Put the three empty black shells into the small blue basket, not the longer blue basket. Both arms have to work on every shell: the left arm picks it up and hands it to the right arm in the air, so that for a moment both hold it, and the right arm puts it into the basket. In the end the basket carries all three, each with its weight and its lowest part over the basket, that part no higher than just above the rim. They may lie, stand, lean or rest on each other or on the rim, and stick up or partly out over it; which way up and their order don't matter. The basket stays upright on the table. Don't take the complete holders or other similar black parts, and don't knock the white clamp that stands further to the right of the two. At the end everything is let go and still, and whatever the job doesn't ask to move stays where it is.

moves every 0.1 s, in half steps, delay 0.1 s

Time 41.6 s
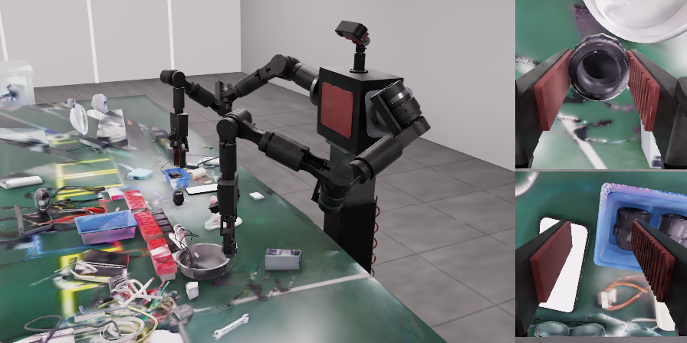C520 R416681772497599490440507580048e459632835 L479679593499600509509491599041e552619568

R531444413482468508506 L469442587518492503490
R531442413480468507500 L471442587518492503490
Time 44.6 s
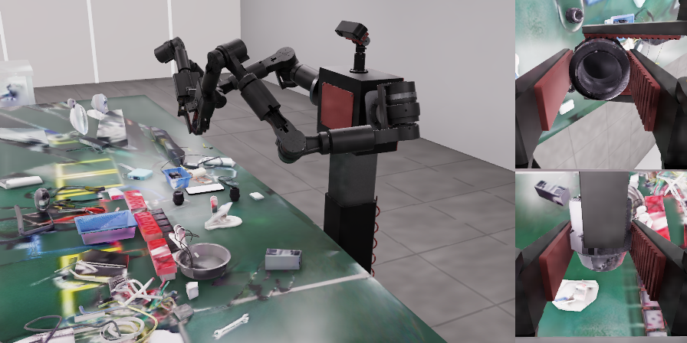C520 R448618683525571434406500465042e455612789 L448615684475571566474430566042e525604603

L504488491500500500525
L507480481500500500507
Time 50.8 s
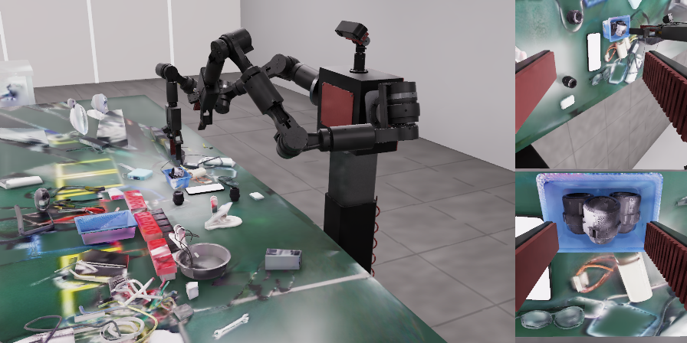C520 R409678789501600500455500589067e457629836 L451606677474570566475429566068e526600598

hold
hold
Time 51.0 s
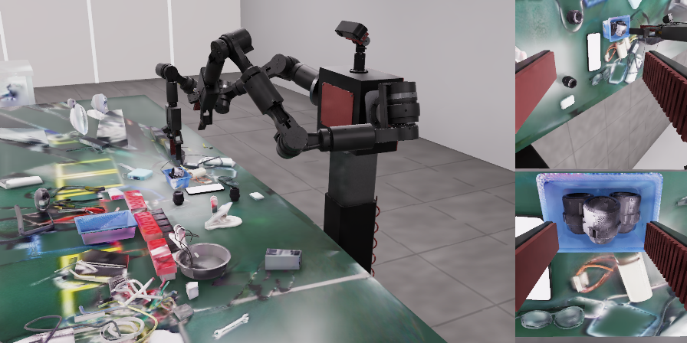C520 R409678789501600500455500589067e457629836 L451606677474570566475429566068e526600598

done
